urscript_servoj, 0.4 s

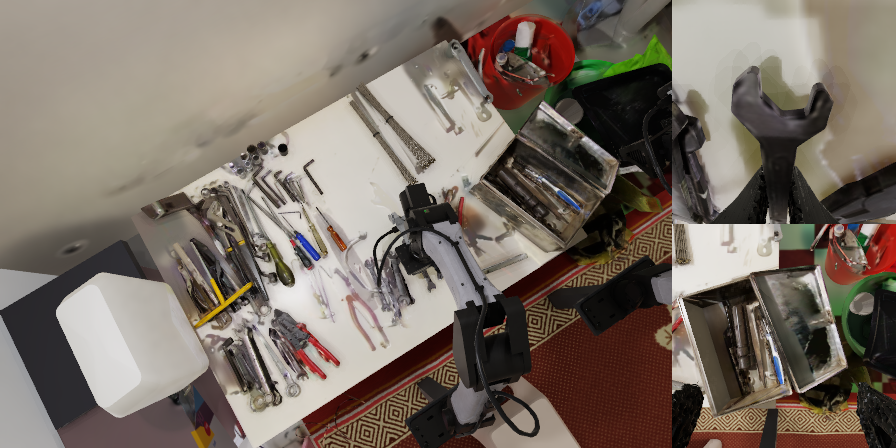R joints -13 78 98 -85 -6 -12, 274 -272 306, 44 1 -90, 0 -100 -1, 94. L joints -19 119 80 -63 3 -14, 303 117 14, -22 3 -98, -10 -100 -1, 13. Camera 316 335 1032, 16 -10 -98, -53 -85 0
servoj([-0.2289, 1.3527, 1.7089, -1.4806, -0.1067, -0.2062]) # right
rq_move(0) # right
servoj([-0.3356, 2.0690, 1.3937, -1.1035, 0.0475, -0.2420]) # left
rq_move(219) # left

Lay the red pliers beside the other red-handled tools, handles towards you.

servoj([-0.3384, 2.0164, 1.4017, -1.1353, 0.0424, -0.2402]) # left
rq_move(190) # left
